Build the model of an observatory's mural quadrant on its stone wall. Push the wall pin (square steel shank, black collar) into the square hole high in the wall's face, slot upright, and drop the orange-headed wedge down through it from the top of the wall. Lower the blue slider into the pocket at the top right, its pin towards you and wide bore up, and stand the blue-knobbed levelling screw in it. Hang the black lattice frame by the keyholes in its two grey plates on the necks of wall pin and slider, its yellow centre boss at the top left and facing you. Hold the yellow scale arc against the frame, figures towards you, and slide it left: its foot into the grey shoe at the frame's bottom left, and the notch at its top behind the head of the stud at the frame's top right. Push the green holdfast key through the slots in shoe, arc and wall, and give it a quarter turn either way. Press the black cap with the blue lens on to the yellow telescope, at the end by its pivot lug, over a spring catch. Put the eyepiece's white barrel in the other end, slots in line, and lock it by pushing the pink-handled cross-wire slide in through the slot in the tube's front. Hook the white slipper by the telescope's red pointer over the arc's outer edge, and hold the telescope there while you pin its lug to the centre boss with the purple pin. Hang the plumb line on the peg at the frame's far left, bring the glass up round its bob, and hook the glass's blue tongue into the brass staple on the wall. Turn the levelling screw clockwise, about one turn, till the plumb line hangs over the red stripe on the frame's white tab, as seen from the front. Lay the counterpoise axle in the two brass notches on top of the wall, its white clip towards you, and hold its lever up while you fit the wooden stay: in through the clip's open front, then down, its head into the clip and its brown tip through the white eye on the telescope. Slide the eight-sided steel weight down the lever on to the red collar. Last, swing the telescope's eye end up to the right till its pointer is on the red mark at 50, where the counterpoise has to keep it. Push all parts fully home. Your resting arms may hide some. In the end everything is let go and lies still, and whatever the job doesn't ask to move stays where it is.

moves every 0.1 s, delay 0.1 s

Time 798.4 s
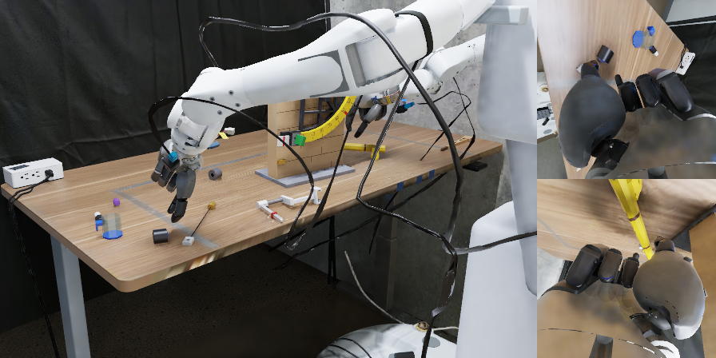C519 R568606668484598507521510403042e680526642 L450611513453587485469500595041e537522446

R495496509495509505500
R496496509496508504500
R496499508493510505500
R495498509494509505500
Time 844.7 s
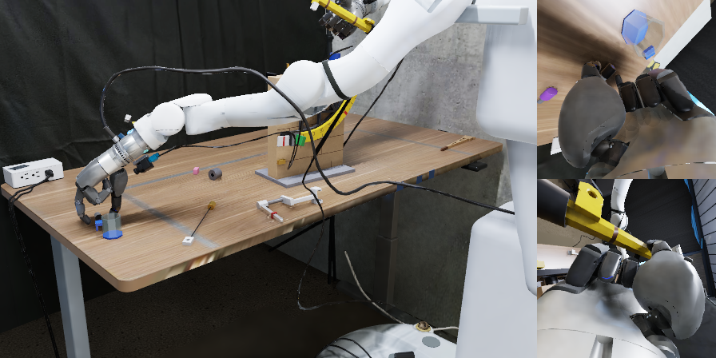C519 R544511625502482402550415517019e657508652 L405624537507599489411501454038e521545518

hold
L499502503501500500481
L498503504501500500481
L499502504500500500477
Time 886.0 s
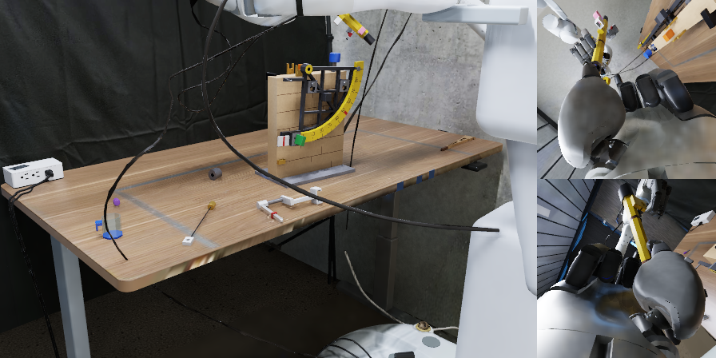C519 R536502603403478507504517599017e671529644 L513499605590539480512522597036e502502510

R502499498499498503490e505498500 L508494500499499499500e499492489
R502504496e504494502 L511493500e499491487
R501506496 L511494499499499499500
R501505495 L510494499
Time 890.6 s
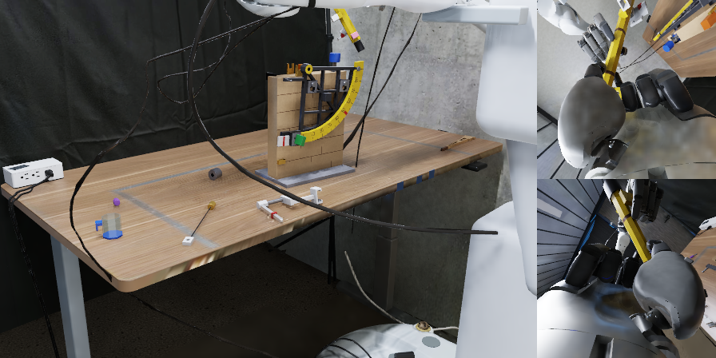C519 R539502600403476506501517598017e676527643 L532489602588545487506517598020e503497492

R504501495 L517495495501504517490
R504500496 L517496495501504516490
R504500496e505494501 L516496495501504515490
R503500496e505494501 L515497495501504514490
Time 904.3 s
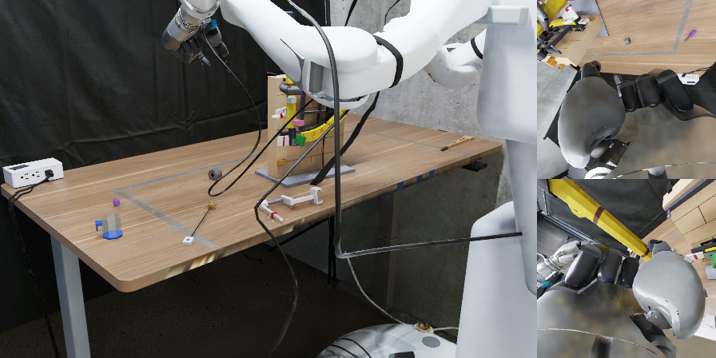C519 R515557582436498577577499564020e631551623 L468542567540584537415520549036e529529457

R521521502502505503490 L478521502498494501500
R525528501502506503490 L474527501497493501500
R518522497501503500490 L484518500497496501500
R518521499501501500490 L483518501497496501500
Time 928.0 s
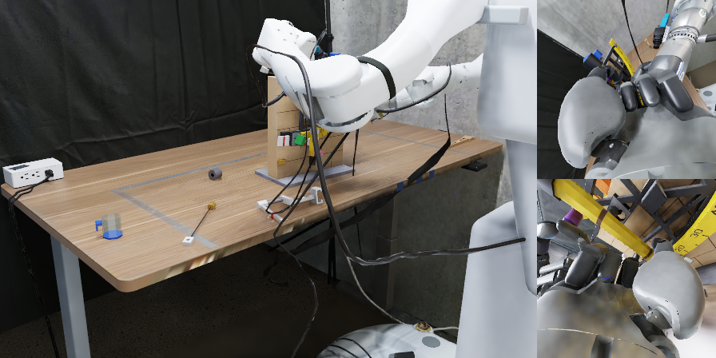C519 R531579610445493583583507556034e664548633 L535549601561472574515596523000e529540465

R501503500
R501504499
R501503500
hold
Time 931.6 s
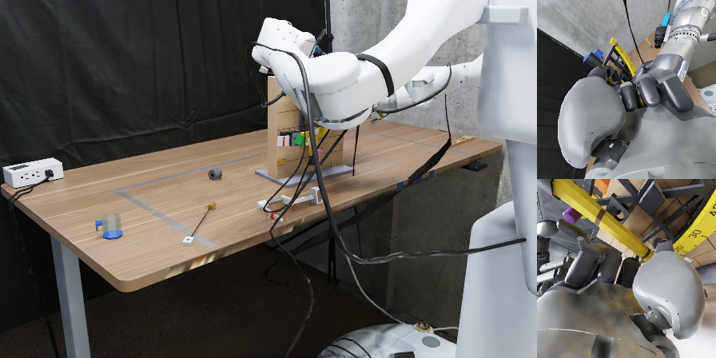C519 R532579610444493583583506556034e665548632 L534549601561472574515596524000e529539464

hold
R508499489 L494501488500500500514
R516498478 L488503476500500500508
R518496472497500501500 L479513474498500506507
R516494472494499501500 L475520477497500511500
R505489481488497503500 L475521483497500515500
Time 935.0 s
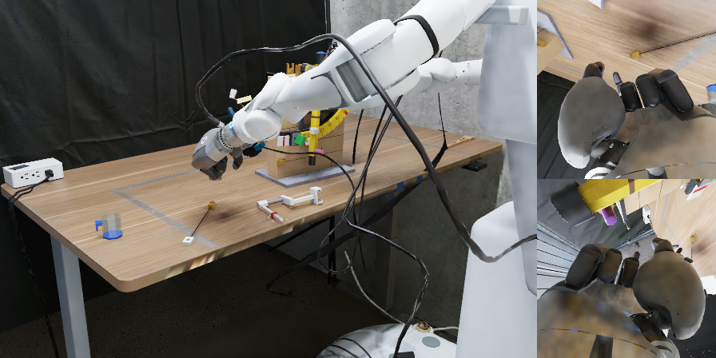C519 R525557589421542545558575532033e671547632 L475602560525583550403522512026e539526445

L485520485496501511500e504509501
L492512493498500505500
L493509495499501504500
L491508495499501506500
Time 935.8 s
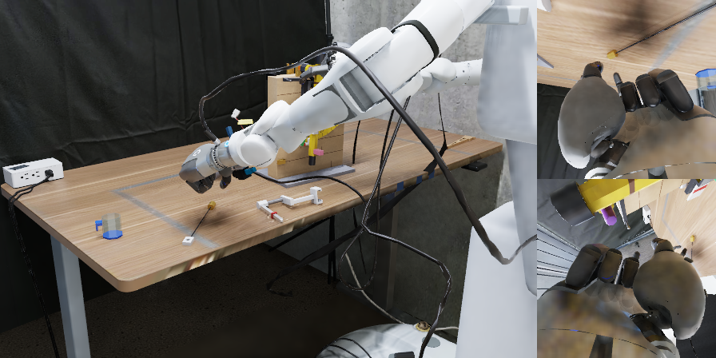C519 R525557589421542545558575532033e671547632 L467611554510589545401505514028e540529446

L495505497499501503500
L495505496499500503500
L495504497499500503500e503507501
L497503498e504506500
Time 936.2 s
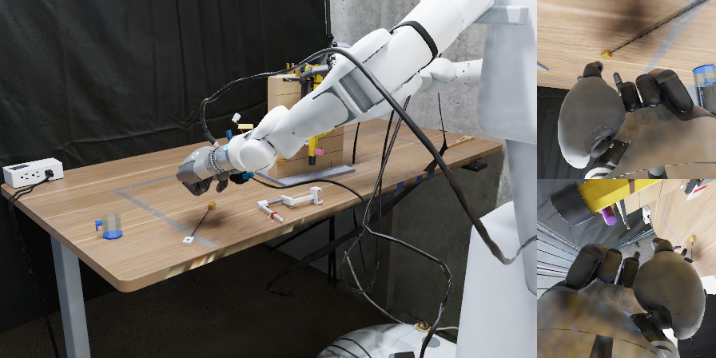C519 R525557589421542545558575532033e671547632 L466612552507590544401500515028e540530446

L499502499
hold
hold
L501511506
L501520510501501500500
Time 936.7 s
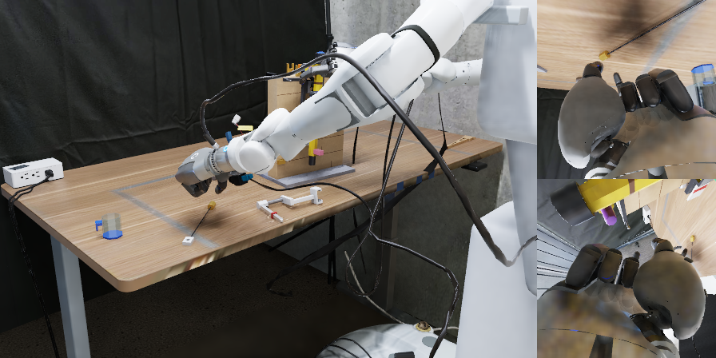C519 R525557589421542545558575532033e671547632 L465614553506590543401500515028e541532447

L502519510
L500515509
L500512509
L500509506
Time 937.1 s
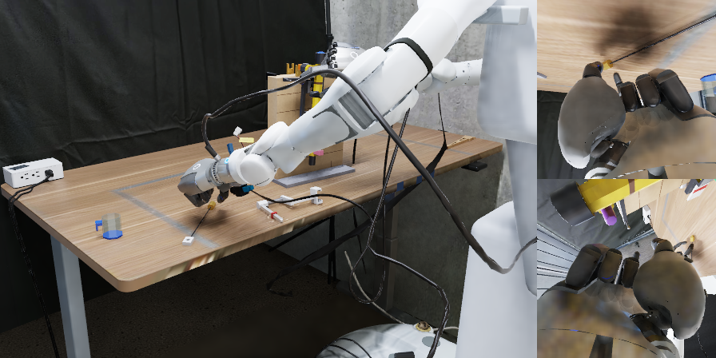C519 R525557589421542545558575532033e671547632 L466621556507590544401500516028e540537450

L500507505
L500507504
L501507504
L500507504
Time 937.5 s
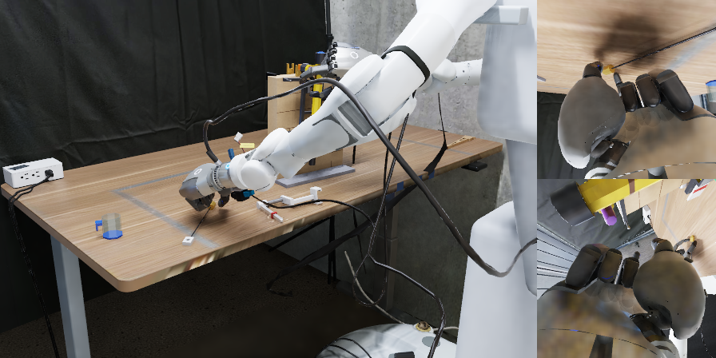C519 R525557589421542545558575532033e671547632 L467624558507590544401500516028e540539452

L500505504
L500502502
hold
L499501502500501500486
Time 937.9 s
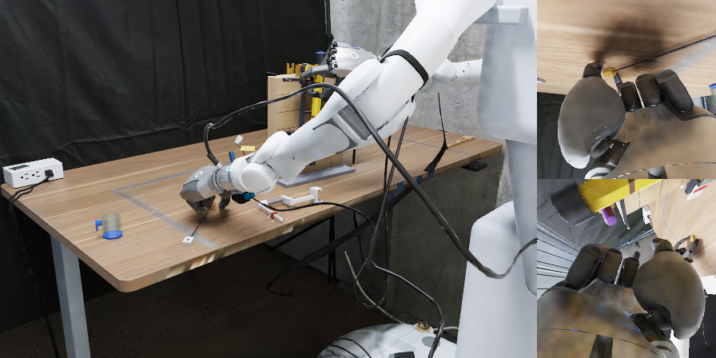C519 R525557589421542545558575532033e671547632 L467625559507589544401500516028e540541453

L499500504500501500486
L500500503500500500479
L500500502500500500485
L501501501500500499490
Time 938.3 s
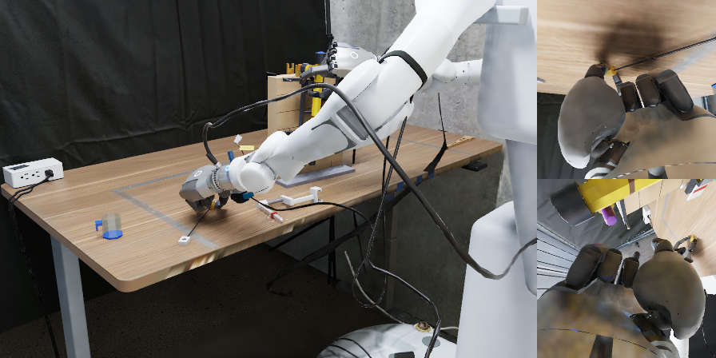C519 R525557589421542545558575532033e671547632 L466625559507589544401500516013e540541454

L500501501500500500490
L500500500500500500490
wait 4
L500487500
L500473500
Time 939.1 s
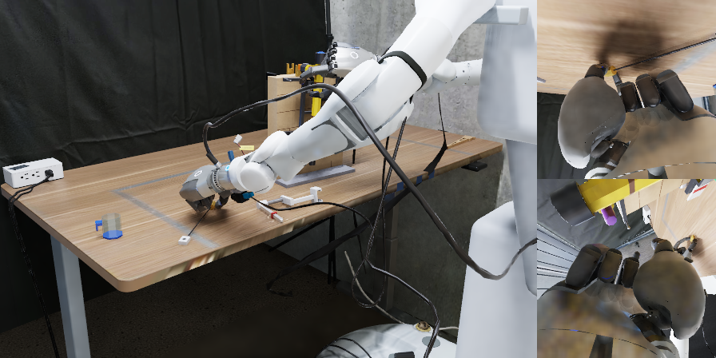C519 R525557589421542545558575532033e671547632 L467622559508589544401501516013e539538452

L501464502500502503490
L503465502500504505490
L503480501500503503490
L501494499
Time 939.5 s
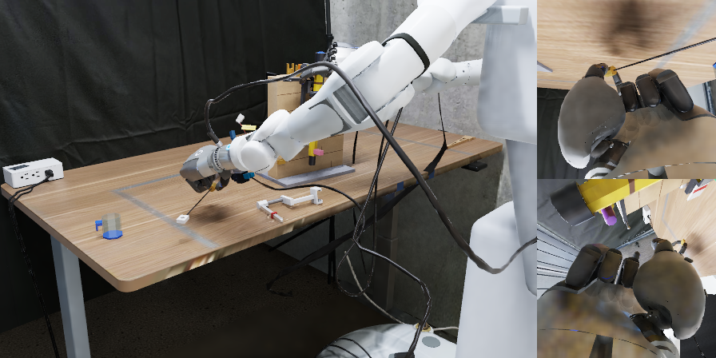C519 R525557589421542545558575532033e671547632 L467611560506590544402497519013e538534450

hold
hold
hold
L499498501
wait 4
L504500502499506506490
L509500504498511511490
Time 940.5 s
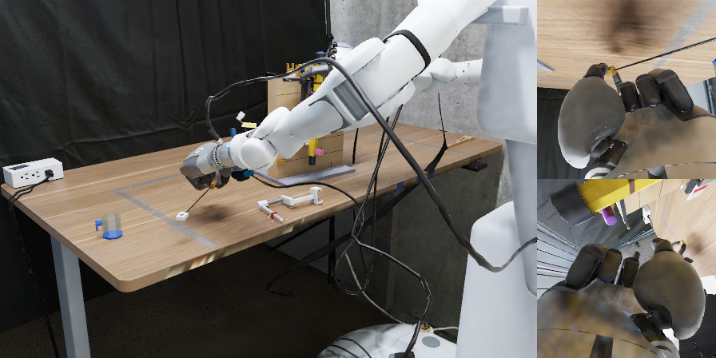C519 R525557589421542545558575532033e671547632 L468610561502590544404491525013e538532449

L512504503497513513490
L513506502497513513490
L513505503497513513490
L512504503497513513490e502503500
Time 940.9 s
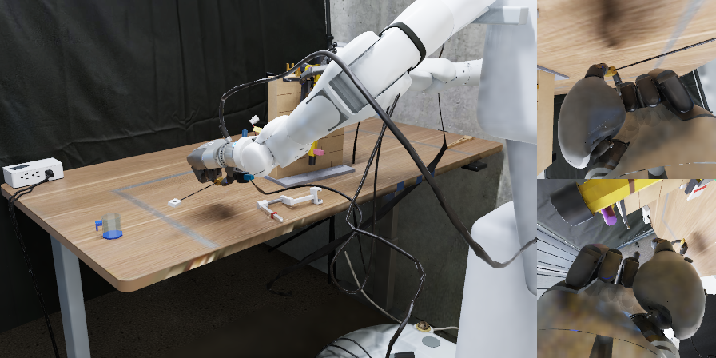C519 R525557589421542545558575532033e671547632 L473611563492591541414473543013e537531450

L512502505497513513490e503505500
L511502505497513513490
L511500506498513513490
L511501506497513514490
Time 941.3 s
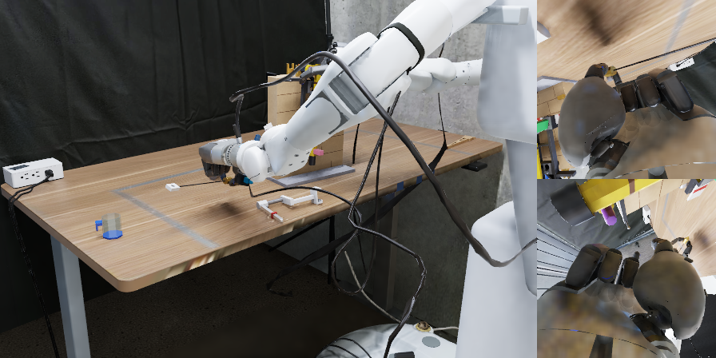C519 R525557589421542545558575532033e671547632 L477610566483590540428461558013e536531450

L511501507497513514490e500505502
L512500508497513513490e501507502
L511499508498512513490
L510498509498512514490
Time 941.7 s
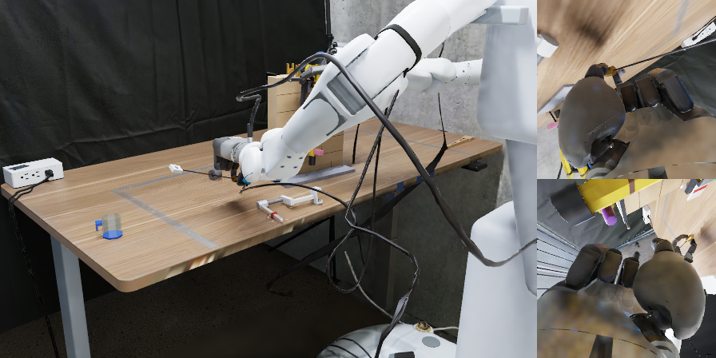C519 R525557589421542545558575532033e671547632 L483610569471587541453450573013e535531451

L512500509497512514490
L512500510497512514490
L513499511498513514490e500506504
L514499511498513514490e501507503
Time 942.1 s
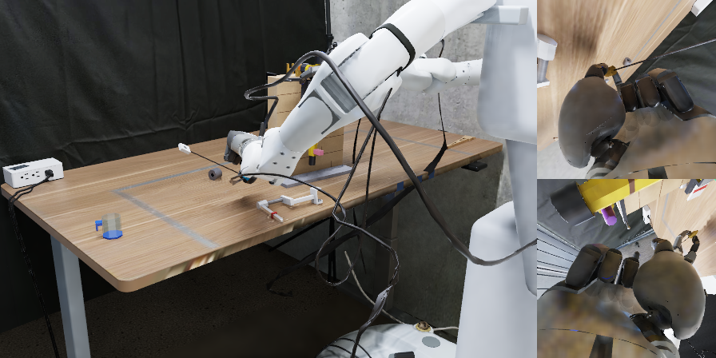C519 R525557589421542545558575532033e671547632 L488610573463582543476446581013e534532453

L512499511498512514490
L512498512498512514490
L514499512498512514490
L514498512498512514490
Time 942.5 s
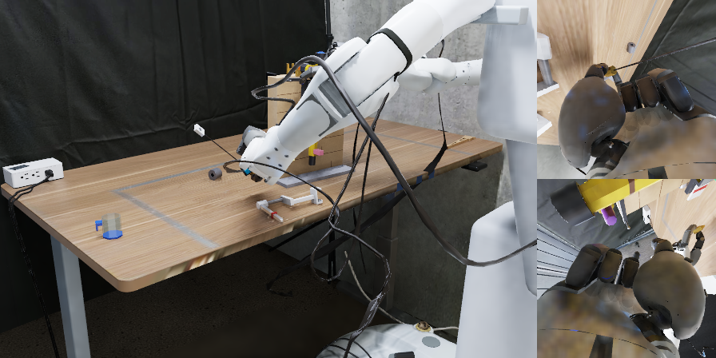C519 R525557589421542545558575532033e671547632 L493610577454575548502447585013e533533454

L515498512497512514490
L515498512497513515490e499504504
L515498512498513515490e500506504
L514497513498512513490
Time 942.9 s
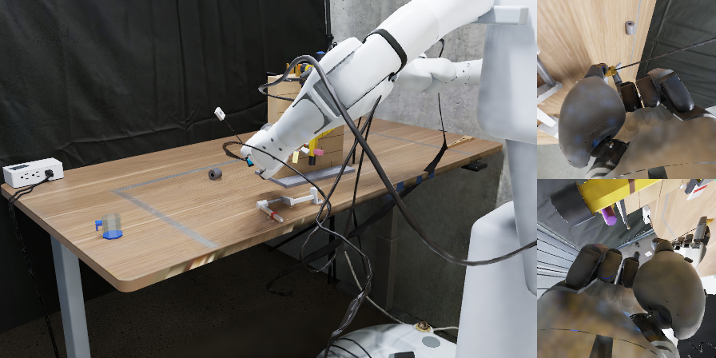C519 R525557589421542545558575532033e671547632 L499610581449567554528454584013e531533456

L515496514498512514490
L516496513497512514490
L516496512497512514490
L516496513497513514490
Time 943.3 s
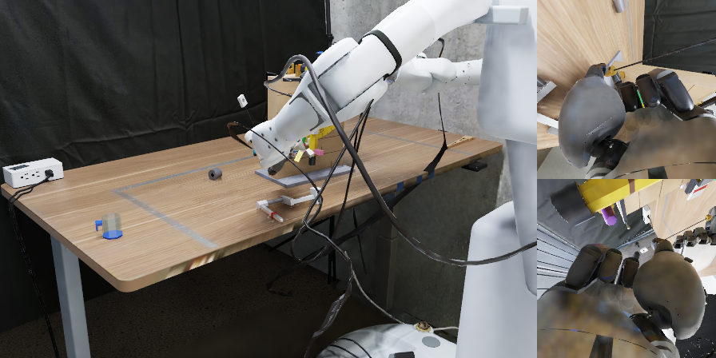C519 R525557589421542545558575532033e671547632 L507608586446557562554467577013e530533458

L516496513497513514490e497503506
L516494513497513514490e497504506
L515492514498512512490
L512492513499510511490
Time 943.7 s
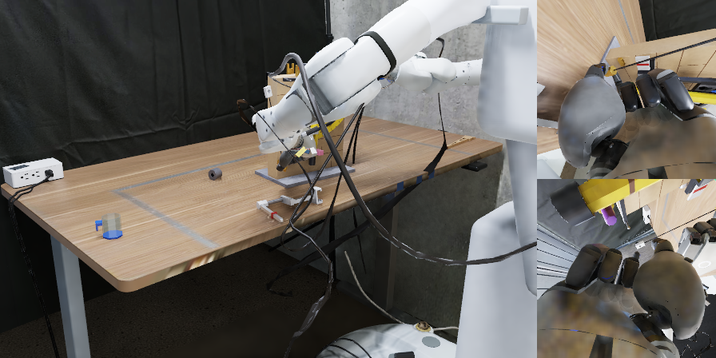C519 R525557589421542545558575532033e671547632 L512607590447550569572483567013e528533461

L511495510499508509490
L507498505499504504490
L505498504499503503490
L505498504499504505490
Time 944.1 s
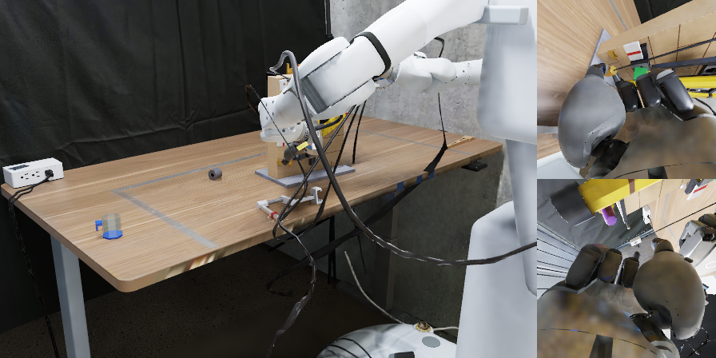C519 R525557589421542545558575532033e671547632 L515606592449547572577489563013e527534462

L506498505499505505490e501506502
L506498505499504505490e502507503
L506496506499504505490
L506497505499504504490
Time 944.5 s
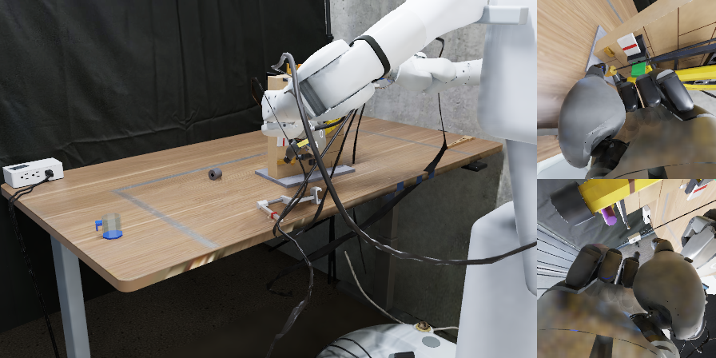C519 R525557589421542545558575532033e671547632 L517605594450545574582496558013e527534463

L503498504
L502500502
hold
hold
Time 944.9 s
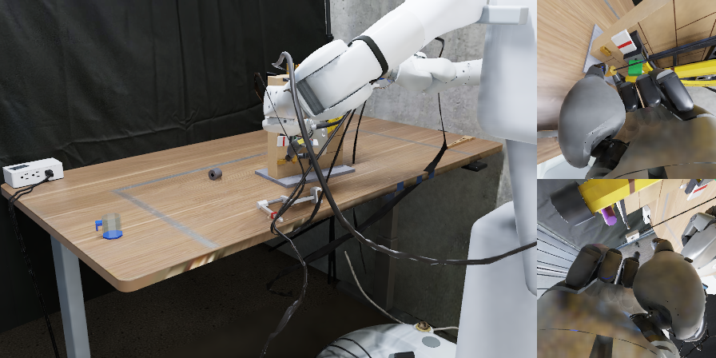C519 R525557589421542545558575532033e671547632 L518605595450544575583498556013e526535464

hold
L500501503
L498501506501501499490
L496501508501501498490
L495501509501500498490
L497500508
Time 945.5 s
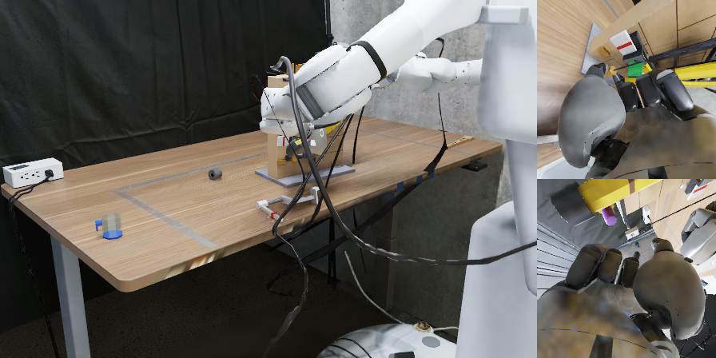C519 R525557589421542545558575532033e671547632 L517605598452544576583495555013e526537466

L498500505
L498499503
L497500502
L497501503
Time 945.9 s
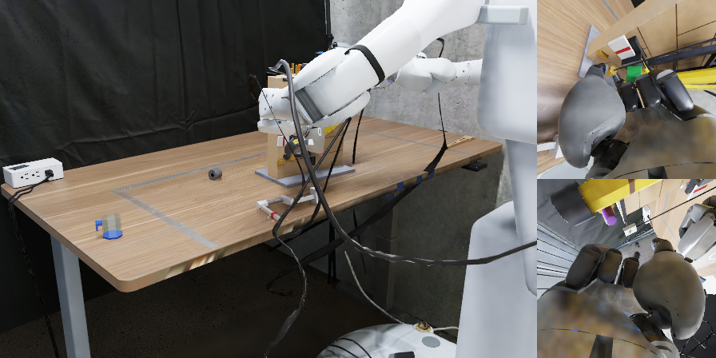C519 R525557589421542545558575532033e671547632 L516605599452544576583495555013e526538468

L497502503
L498501503
L498500503
L497500504
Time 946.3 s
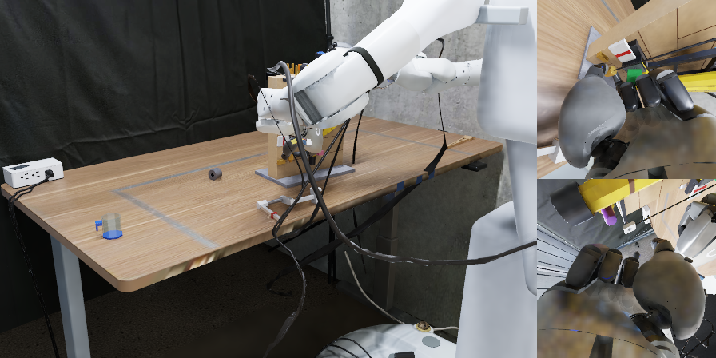C519 R525557589421542545558575532032e671547632 L515605600452544576583495555013e526539469

L496500506
L497500504
L498500502
L497499502
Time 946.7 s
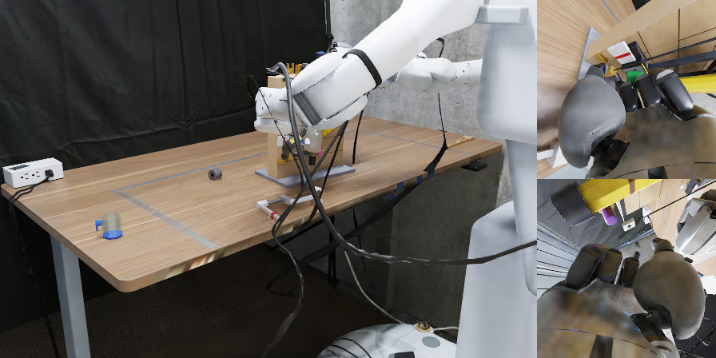C519 R525557589421542545558575532032e671547632 L516605601453545576584495555013e525540470

L497499502
L497499502
L497499502
L497499502
L497499502
L497499502
L497499502
L497499502
L497499502
L496499502
L498500501
L500501500
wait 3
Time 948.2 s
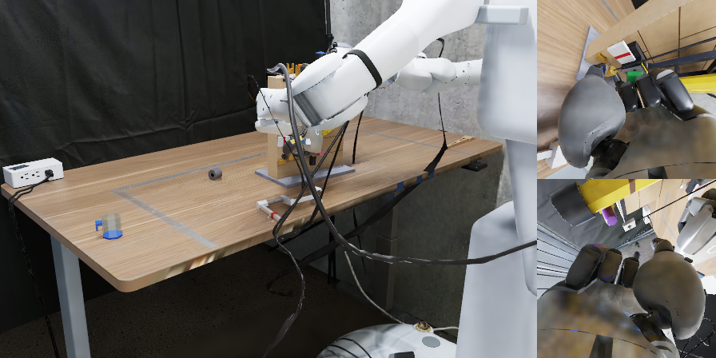C519 R525557589421542545558575532032e671547632 L516605601453545576583495555013e526540470

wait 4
L499500500499500500524
L499500500499500500524
L499500500500500500516
hold
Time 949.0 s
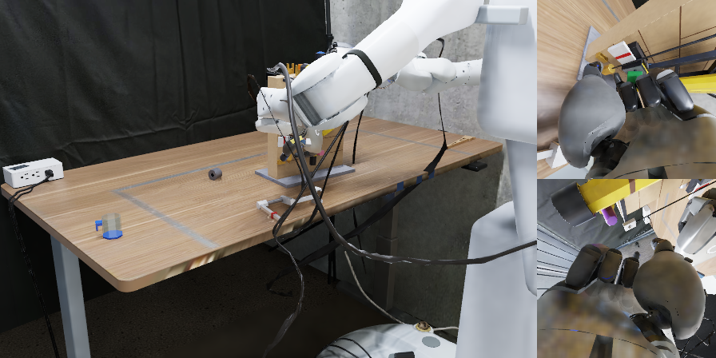C519 R525557589421542545558575532032e671547632 L516605601452545576583495555031e526540470

hold
hold
hold
hold
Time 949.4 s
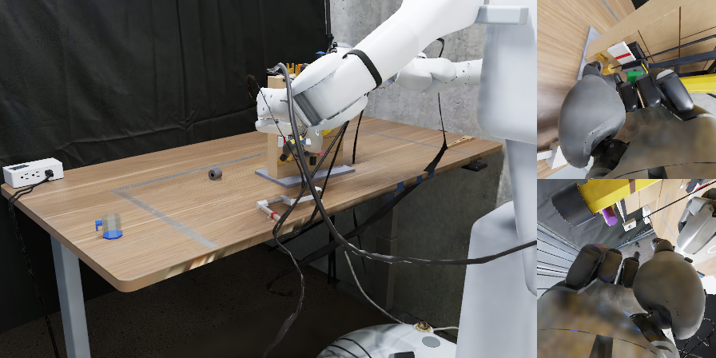C519 R525557589421542545558575532032e671547632 L516605601453545576583495555031e526540470

hold
hold
hold
hold
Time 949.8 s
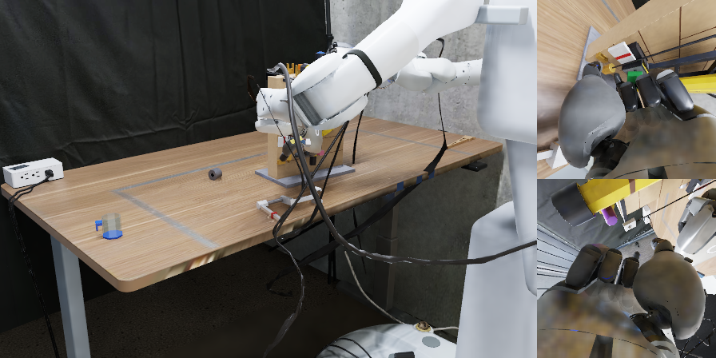C519 R525557589421542545558575532032e671547632 L516606601453545576583495555031e526540470

hold
hold
hold
R504486502497498494500 L505497489
R508472503494497488500 L510495478
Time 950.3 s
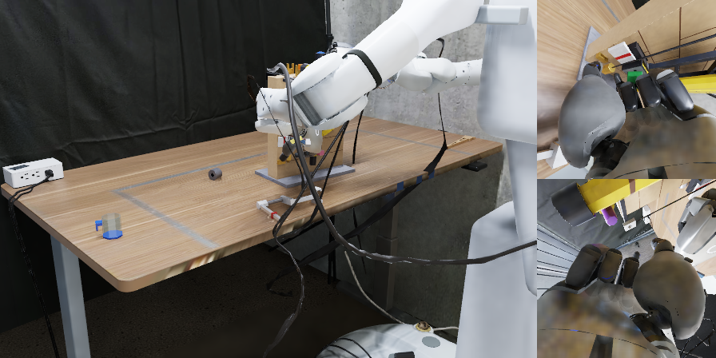C519 R527556588424550541563572529032e671543635 L516604599452544576583495556031e526538467

R505468507498498493500 L512498480
R506472509498497493500 L508500477501498497500
R511479511495495487500 L505497472504495494500
R513475519496494486505 L497502471506491492500
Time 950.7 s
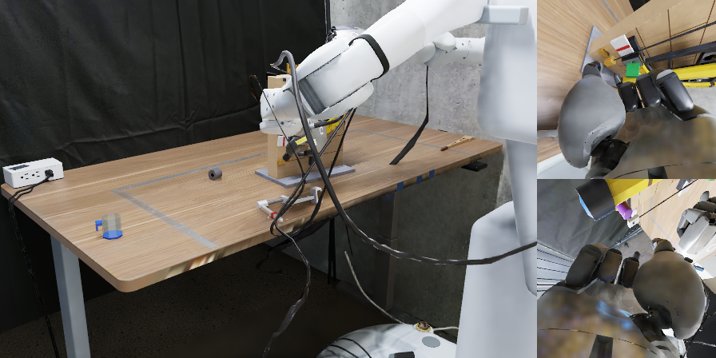C519 R530549589430563533571565528032e672533641 L517602592450543576580490559031e528533461

R513476524496494487505 L490506475507488490500
R512477530496495487500 L485508478507487488500e523513483
R511476534496495487500 L484507481508487488500e525518485
R509475537497495488505 L486505484509487489505
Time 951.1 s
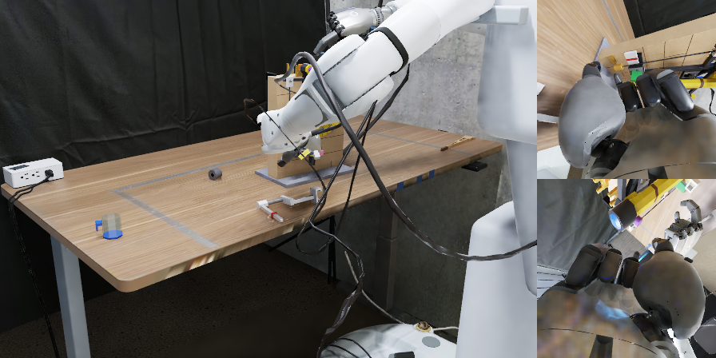C519 R537540598444581517581550531035e673517648 L510603583443542571564469570032e535534454

R508475539498496488500 L487504486508489491505
R505479533499498491500 L492503489506492493500
R503479532499499492500 L492502490505492493500
R505480531498498489500 L491501490506491492500
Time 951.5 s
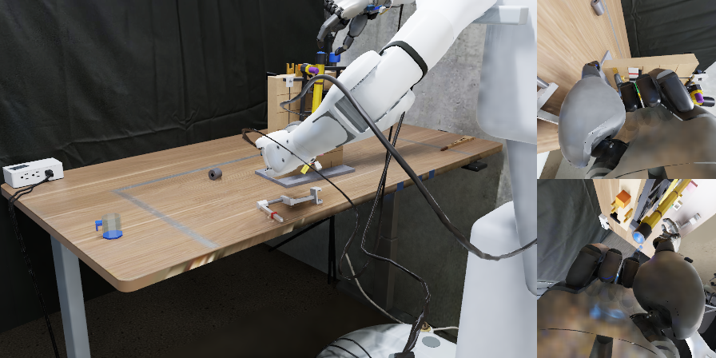C519 R540534609455588512586540533037e669509650 L505603580439542567552458574035e540538451

R504480533498498489500 L491502491507492492500
R504483535498499489500 L491502490507491492500
R505488537498500488500 L489501490507490492500
R504490534499501490500 L492501491506492493500
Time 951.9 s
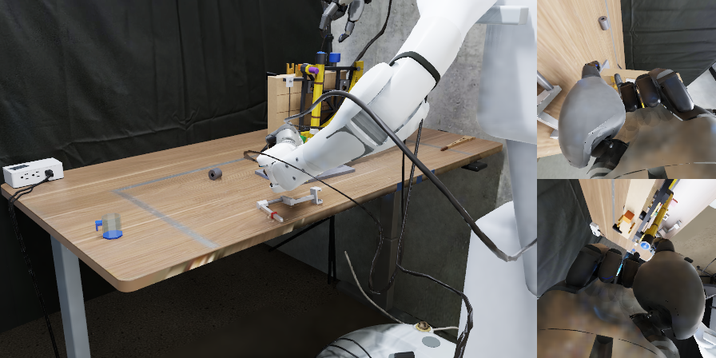C519 R543527623472596506591524533037e660502653 L500604576434543562535445575035e546543450

R503497534499501489506 L491501491507492493500
R505503536498501487506 L489500490508490492500
R504505531498502489500 L491501492506492493500e508506500
R504509530498502489500 L492500492506492493505e507505500
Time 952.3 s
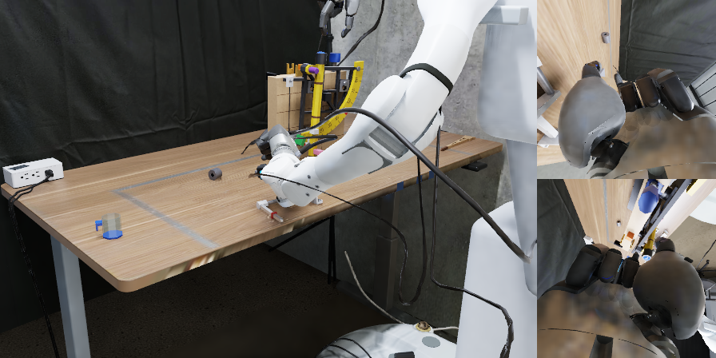C519 R545528634486599503594512532042e652499653 L495604573431543558521436574035e551547450

R505515531498502488500 L491500492507492493505
R504517530498503488500 L493501492507492493500
R502509517499502493500 L490502491508490492500
R500502506 L487500489510489490500
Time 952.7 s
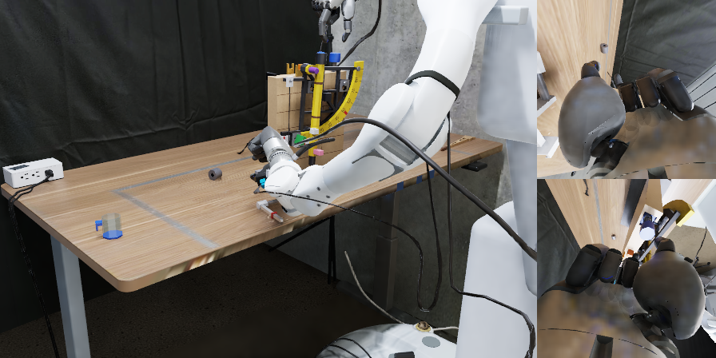C519 R547533644500600500596500529042e645497653 L490603570428545553505427568039e555550451

L484500487511488489500
L483498487511487490500
L483498488510487490500
L482498488511487490500
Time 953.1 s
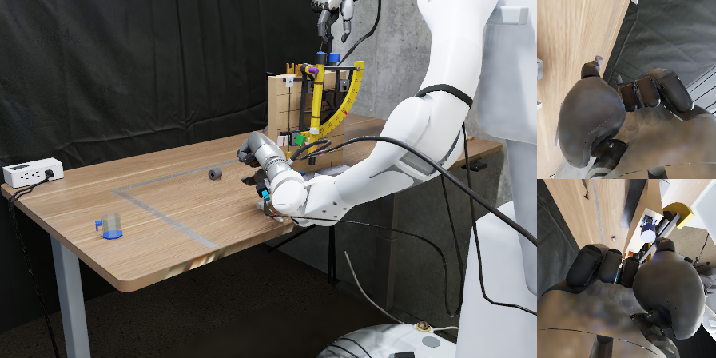C519 R547533644500600500596500529042e644496653 L482604564426549546479418554039e562555453

Re502492500 L481499487511487490505
Re502492500 L481499487511487490505
L481498486511487490500
L480498485511488490500
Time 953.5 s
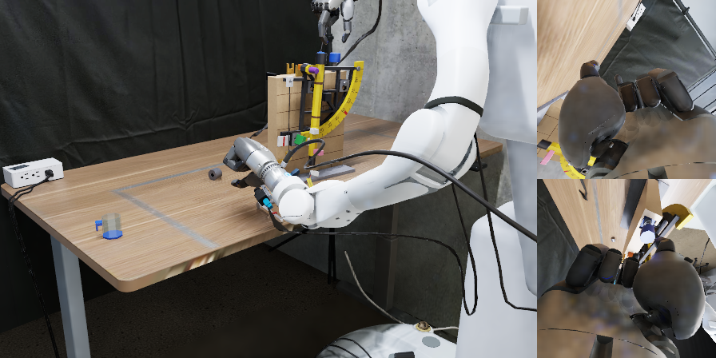C519 R547533644501600501596499529042e644495653 L474604558426554540458416536042e568559456

L479498485511488490500
L478498485512487490500
L479499484512487490500
L479498484512488490500
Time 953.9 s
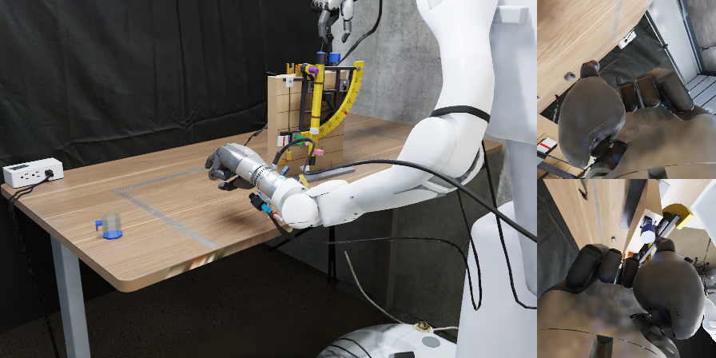C519 R547533644501600501596499529042e644495653 L467605552428559537443420516042e571562460

L478498483511488490505
L477498483511488490505
L477498483512487491500e510510516
L477498482512487491500e509510517
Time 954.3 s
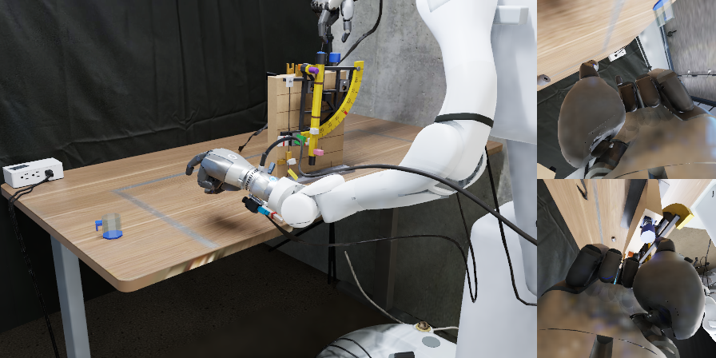C519 R547533644501600500596499529042e644494653 L457606544431565533429430490046e575566465

L477498482512487490500
Re501494500 L476497482512487491500
Re501494500 L477497483512487492500
L477498483512487491500
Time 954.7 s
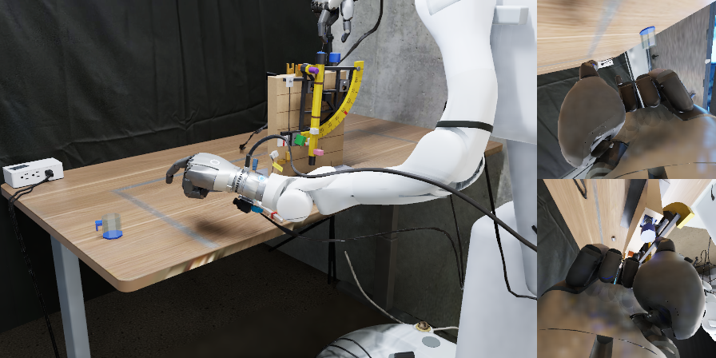C519 R547533644501600500596499529042e644493653 L449607538435569532424442470046e577569471

L477498484512488491505
L477496484512487491505
L478496484512487491500
L478496485512487492500
